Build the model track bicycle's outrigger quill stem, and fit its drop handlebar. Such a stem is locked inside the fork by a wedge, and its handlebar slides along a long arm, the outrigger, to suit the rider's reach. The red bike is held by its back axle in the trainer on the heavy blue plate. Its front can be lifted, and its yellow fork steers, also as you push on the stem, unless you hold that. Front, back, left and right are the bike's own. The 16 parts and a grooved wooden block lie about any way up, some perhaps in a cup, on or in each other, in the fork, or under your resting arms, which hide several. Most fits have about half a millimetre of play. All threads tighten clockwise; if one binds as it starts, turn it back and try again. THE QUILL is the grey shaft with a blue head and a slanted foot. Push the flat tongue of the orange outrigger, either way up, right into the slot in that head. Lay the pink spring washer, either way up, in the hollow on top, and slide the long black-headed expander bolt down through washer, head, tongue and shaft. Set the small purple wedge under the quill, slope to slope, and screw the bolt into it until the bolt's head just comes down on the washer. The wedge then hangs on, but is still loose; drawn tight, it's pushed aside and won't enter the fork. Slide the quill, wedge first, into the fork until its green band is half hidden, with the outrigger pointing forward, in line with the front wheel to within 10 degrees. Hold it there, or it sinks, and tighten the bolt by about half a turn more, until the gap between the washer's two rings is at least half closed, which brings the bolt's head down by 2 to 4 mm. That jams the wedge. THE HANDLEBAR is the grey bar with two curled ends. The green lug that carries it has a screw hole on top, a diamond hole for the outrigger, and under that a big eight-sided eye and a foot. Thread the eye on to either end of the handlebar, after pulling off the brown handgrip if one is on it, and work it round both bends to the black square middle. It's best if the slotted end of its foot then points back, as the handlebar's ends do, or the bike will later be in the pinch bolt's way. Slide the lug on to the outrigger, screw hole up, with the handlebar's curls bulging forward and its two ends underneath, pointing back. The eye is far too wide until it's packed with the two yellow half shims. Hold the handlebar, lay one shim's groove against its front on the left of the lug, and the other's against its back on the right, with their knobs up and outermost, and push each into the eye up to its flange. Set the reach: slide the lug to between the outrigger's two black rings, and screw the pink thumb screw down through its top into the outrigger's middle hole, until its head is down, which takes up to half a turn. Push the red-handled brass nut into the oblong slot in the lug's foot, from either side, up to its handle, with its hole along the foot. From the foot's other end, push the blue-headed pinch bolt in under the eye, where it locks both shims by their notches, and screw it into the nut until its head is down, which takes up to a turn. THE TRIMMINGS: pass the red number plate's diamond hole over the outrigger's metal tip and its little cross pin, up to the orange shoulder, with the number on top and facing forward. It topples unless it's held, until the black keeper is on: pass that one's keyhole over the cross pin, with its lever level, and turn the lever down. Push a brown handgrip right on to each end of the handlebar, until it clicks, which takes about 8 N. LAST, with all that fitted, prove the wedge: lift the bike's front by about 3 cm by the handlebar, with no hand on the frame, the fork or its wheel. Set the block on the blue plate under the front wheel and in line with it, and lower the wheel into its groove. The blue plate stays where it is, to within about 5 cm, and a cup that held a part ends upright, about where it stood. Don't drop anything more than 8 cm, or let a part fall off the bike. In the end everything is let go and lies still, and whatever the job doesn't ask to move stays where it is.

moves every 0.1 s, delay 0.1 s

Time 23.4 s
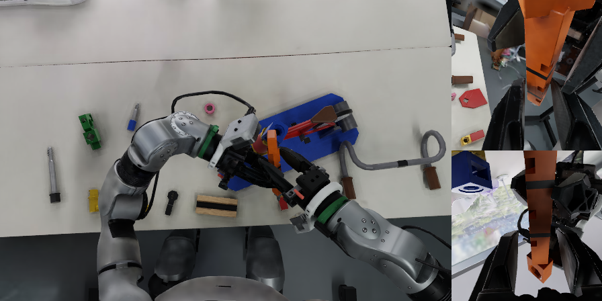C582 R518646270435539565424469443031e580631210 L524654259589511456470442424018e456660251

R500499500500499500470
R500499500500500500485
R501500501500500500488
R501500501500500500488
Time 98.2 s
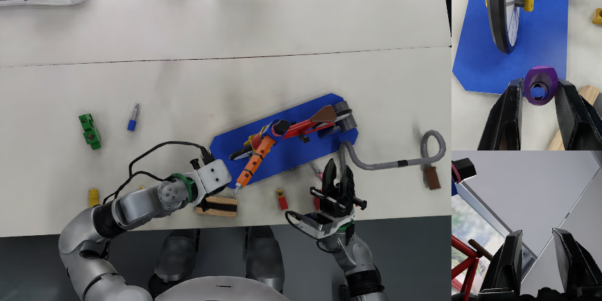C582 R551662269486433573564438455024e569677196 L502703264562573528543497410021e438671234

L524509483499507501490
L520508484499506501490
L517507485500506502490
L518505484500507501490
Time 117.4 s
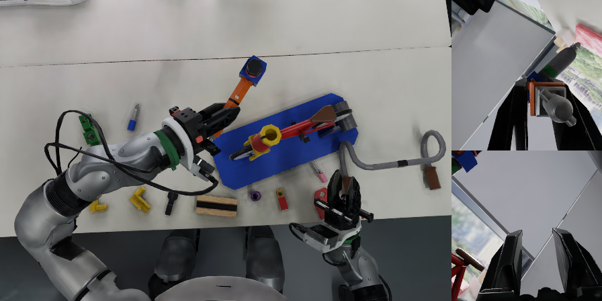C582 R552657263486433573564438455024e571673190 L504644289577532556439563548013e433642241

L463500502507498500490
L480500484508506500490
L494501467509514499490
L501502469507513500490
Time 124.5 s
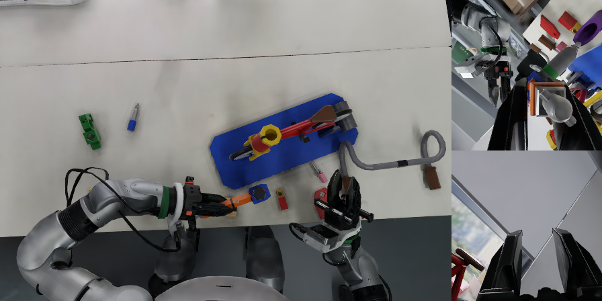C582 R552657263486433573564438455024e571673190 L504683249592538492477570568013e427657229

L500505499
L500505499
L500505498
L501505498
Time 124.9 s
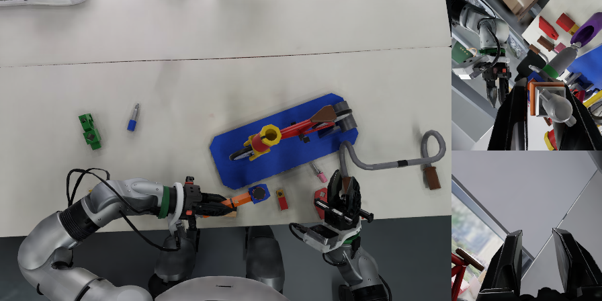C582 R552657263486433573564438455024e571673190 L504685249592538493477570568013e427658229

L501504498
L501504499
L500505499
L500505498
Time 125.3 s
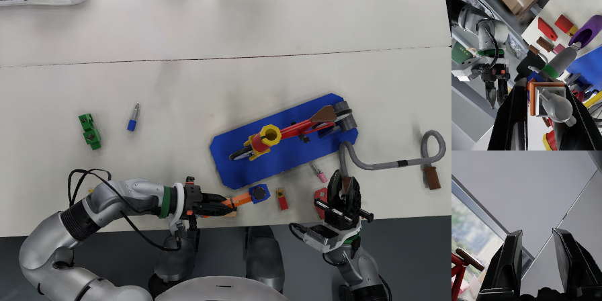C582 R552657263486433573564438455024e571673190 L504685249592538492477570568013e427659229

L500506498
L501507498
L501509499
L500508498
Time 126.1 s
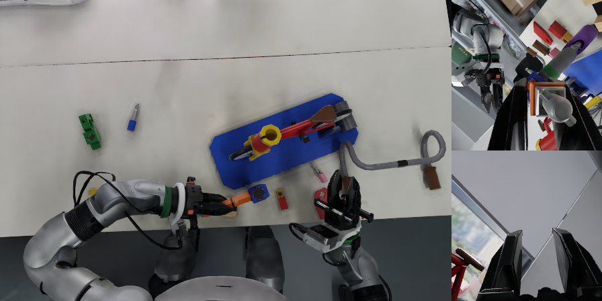C582 R552657263486433573564438455024e571673190 L504689249592538493477570568013e428661229

L500509498
L500509498
L501509498
L501510498
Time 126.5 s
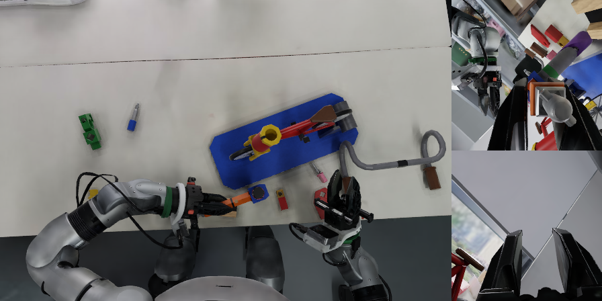C582 R552657263486433573564438455024e571673190 L504692249592537493477570568013e428662228

L501509498
L500507497
L500505497
L500503497
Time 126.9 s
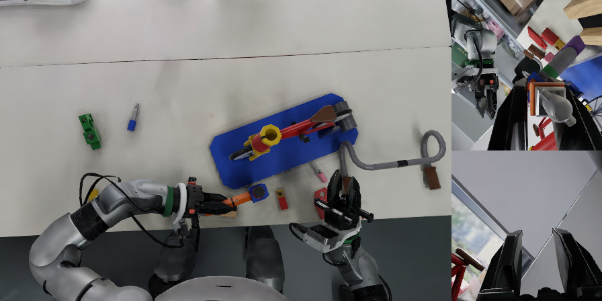C582 R552657263486433573564438455024e571673190 L504694249593537493477570568013e429663228

L500503497
L500503497
L500503497
L500502497
L500501498
hold
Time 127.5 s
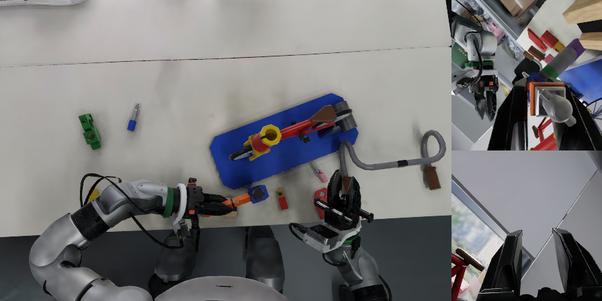C582 R552657263486433573564438455024e571673190 L504694249592537492477570568013e429664228

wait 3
R492497508503497494509
R485493516506494488509
R479492521508493482505
R479493521507493481500
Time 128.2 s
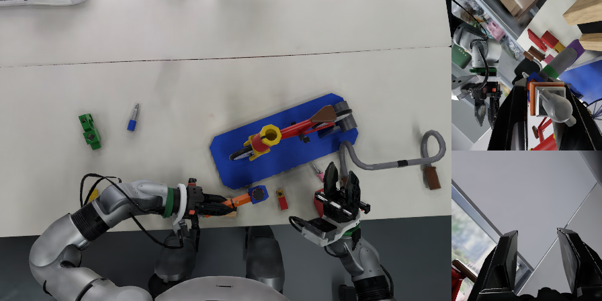C582 R548654267477430568561435454032e572674195 L504695249592537492477570567013e429664228

R480492519507494481500
R481491518508494481500
R481489516508495481500
R481488515508495480500
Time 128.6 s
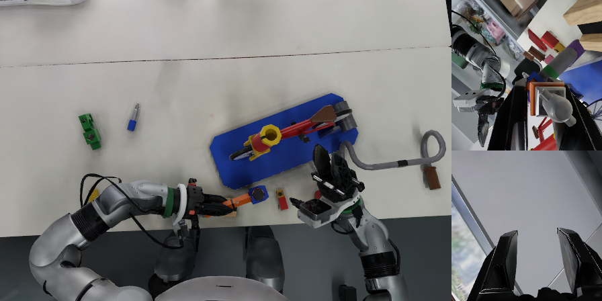C582 R541650274455431557549428451032e574672206 L504695249592537492477570567013e429664228

R482487513509496480500
R482486511509496481500
R482486508509496481500
R482485506509496481500
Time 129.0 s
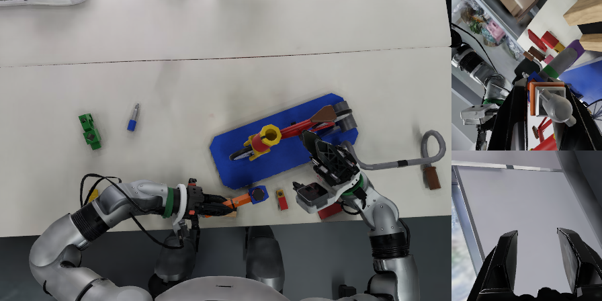C582 R534645278436438546535424446032e576668214 L504695249592537492477570567013e429664228

R482485504510496481500
R482486502510495481500
R482488499509495481500
R483489497509496481500
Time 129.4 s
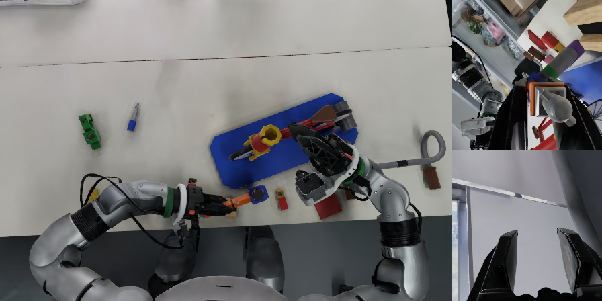C582 R526640278420451534521424439032e577662221 L504695249592537492477570567013e429664228

R483491494509496481500
R482492492509495481500
R483495490508495481500
R484497490508495481500
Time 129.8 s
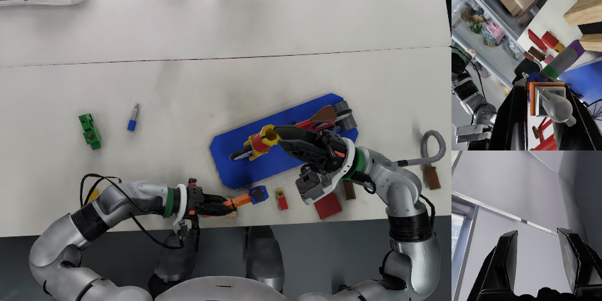C582 R520637276408468524508427432032e577656224 L504695249592537492477570567013e429664228

R485500489509496481500
R486501490509496480500
R487504490509496480500
R489505492509497480500
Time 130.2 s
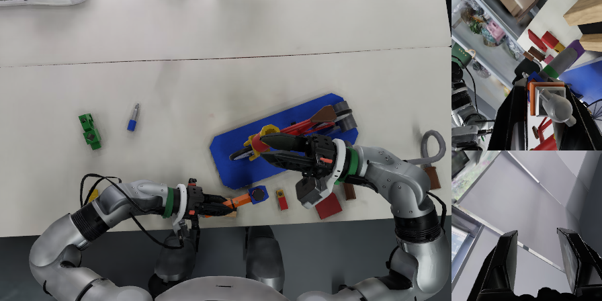C582 R513638271401493514494435424032e578650227 L504695249592537492477570567013e429664228

R491508494509498481500
R492508495509498481500
R492508498510498481500
R493509500511498481500
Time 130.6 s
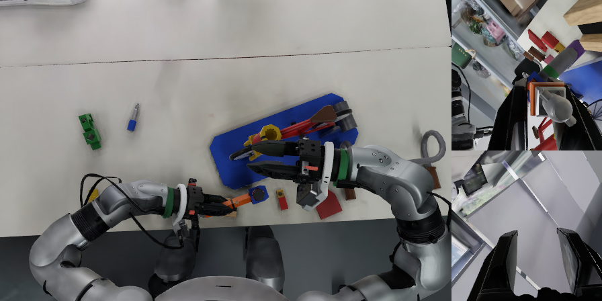C582 R510641268401512511484444418032e577645229 L504695249592537492477570567013e429664228

R493509502511498481500
R491510503511497482500
R490510504511496482500
R490511505511496482500
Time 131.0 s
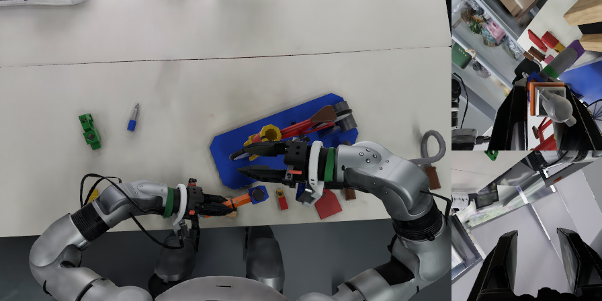C582 R507645267406534508478460411032e574641233 L504695249592537492477570567013e429664228

R490511504511495482500
R490512503510494482500
R491514500509493482500
R492515499509493482500
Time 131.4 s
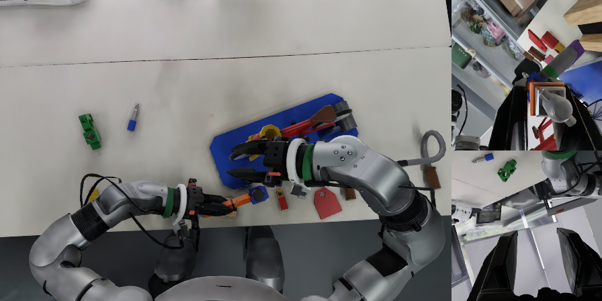C582 R503649267415553505479476405032e570638239 L504695249592537492477570567013e429664228

R494516497508493482500
R495516496508493482500
R498517494507492482500
R500517493507492481500
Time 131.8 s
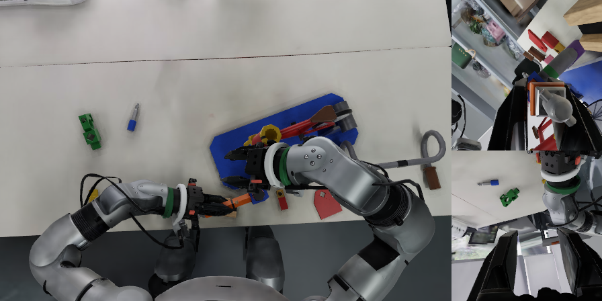C582 R500656264429570502486488402032e565634243 L504695249592537492477570567013e429664228

R503518493507492481500e490479502
R505518493506492481500e490478500
R508519493505493482500
R509519492504493481500
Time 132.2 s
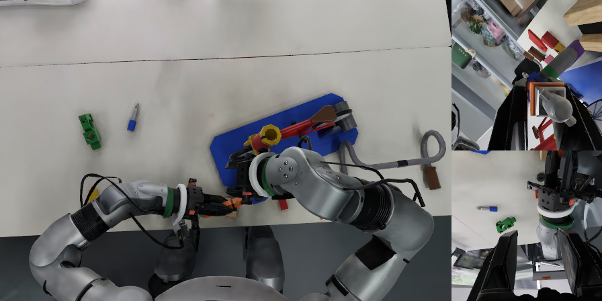C582 R502663260447585500496497400032e561628244 L504695249592537492477570567013e429664228

R513517494506493481500
R515515495506493481500e489481499
R517514496506493481500e490479496
R518513496505493481500
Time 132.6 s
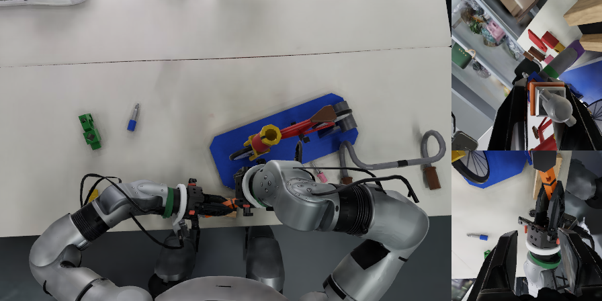C582 R507670256469595500507502400032e557624245 L504695249592537492477570567013e429664228

R512509498503496487500
R512506501504496489500
R512503503506497489500
R512503503506496489500e491483494
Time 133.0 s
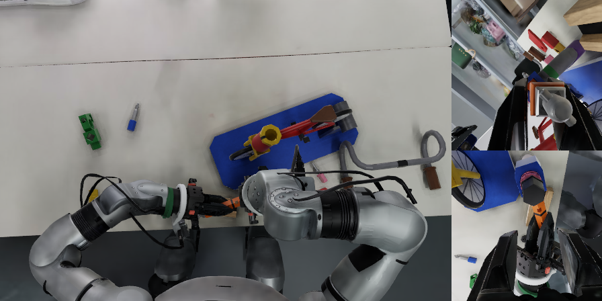C582 R512674253486599499515501401032e555620245 L504695249592537492477570567013e429664228

R507500504505498493500e492482493
R505502503503499495500
R504505503502500496500
R503504505503500496500
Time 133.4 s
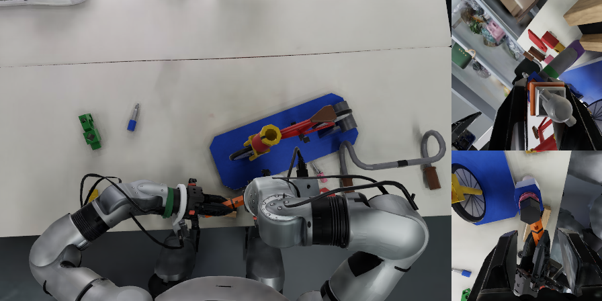C582 R516676253496600502519503402032e553616243 L504695249592537492477570567013e429664228

R503503505503499497500e494492497
R503503505503499496500e494491496
R503503504503499497500
R501502505502500498500
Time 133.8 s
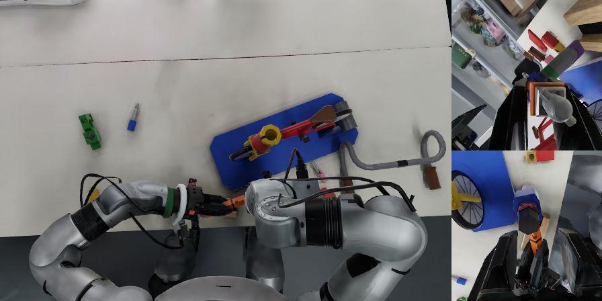C582 R517678253500600503522503402032e552615243 L504695249592537492477570567013e429664228

R499499505
R498497506
R497497506503501501500
R497496507503501501500
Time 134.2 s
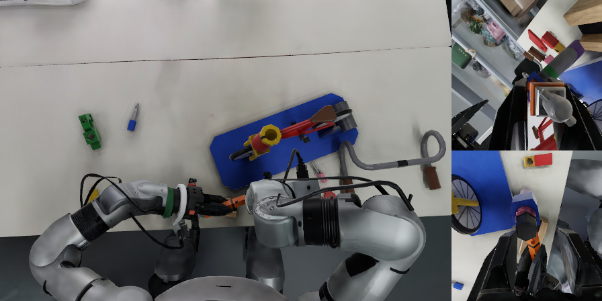C582 R518679252502600503522502402032e551615243 L504695249592537492477570567013e429664228

R497497506503501500500
R498497505
R499498504
R499498502
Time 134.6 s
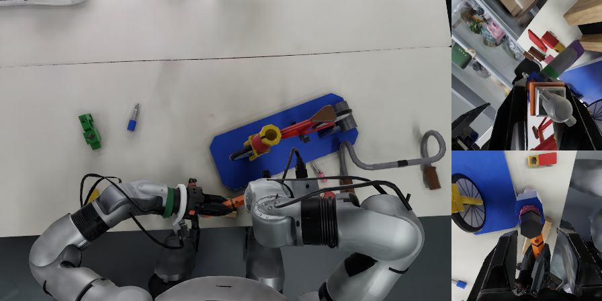C582 R517679253502600505522504403032e551615243 L504695249592537492477570567013e429664228

hold
hold
hold
hold
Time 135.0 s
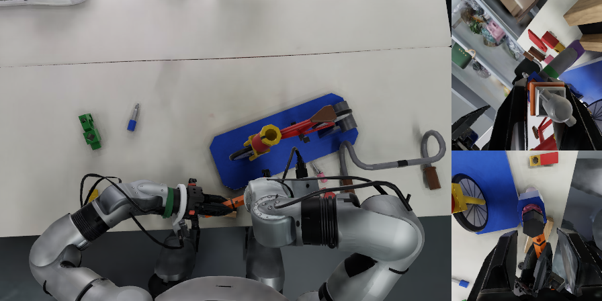C582 R517678254502600505521505402032e551615243 L504695249592537492477570567013e429664228

R500506501501499501500
R500510502
R500512501501498501500
R500510501
R499510500501497500500
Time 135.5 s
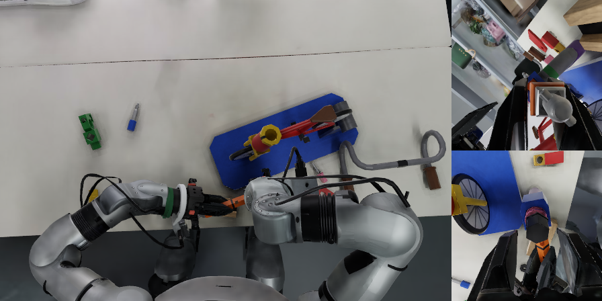C582 R517681255501600507522507403032e551616244 L504695249592537492477570567013e429664228

R499510500
R500509500
R500508500e498500501
R500506500e498498500
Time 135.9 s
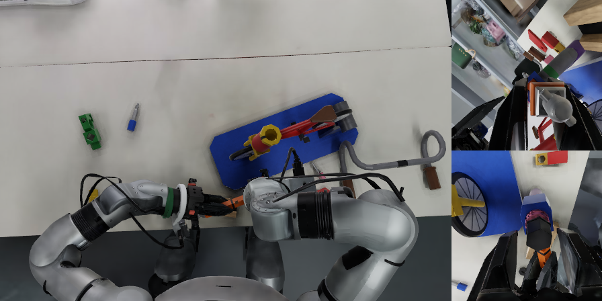C582 R517684255501600508523508403032e550618245 L504695249592537492477570567013e429664228

R500504499
R501502498
hold
R500500499500500500468
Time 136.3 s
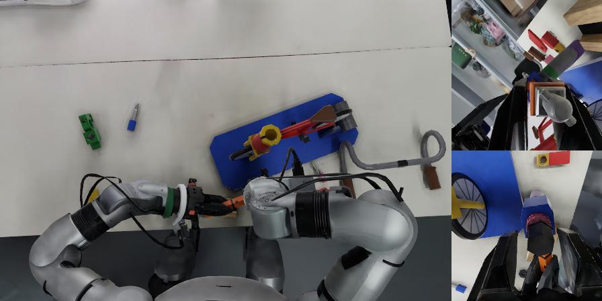C582 R517685255501600508523508403032e550617245 L504695249592537492477570567013e429664228

R500500498500500500468
R500500499500500500479
R500500499500500500479
R500500500500500500479
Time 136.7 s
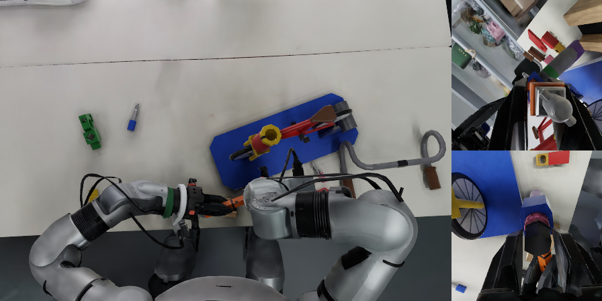C582 R517685255501600508523508403023e550617245 L504695249592537492477570567013e429664228

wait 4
R500500500500518502490
R500501500500537503490
R500501499499550505490
R500501499498554505490
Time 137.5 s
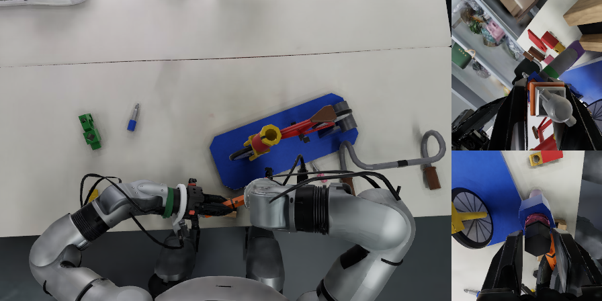C582 R517685255501600509498509400023e549617245 L504695249592537492477570567013e429664228

R500501499498555506490
R500501499498556506490
R500502499499557506490
R500502500498557505490
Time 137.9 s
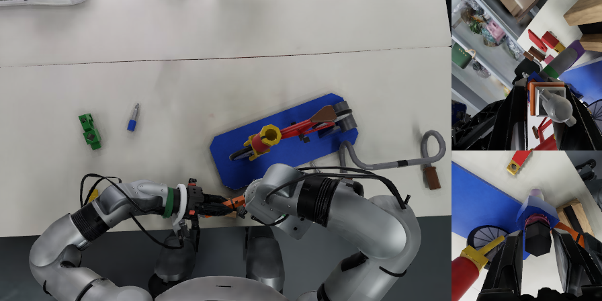C582 R518685255501600509439508421023e550615243 L504695249592537492477570567013e429664228

R500502499498556505490e513504497
R500502500499556505490e514506498
R500502499499556506490
R500502499499555505490
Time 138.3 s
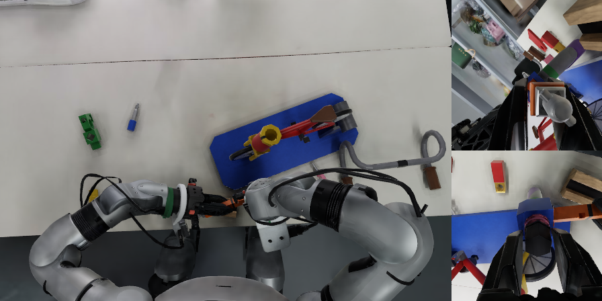C582 R518685255501600508403503475022e553615242 L504695249592537492477570567013e429664228

R500502499499556506490
R500501499499555506490
R500501499499555506490
R500501500499555505490e495506507
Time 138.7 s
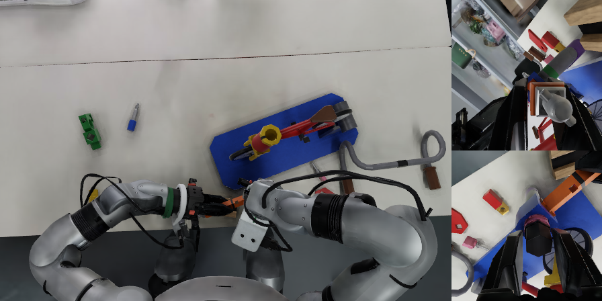C582 R518686255500600508408497540022e554614241 L504695249592537492478570567013e429664228

R501501500500536503490e497506506
R501500500500516501490
R500500500501503500490
hold
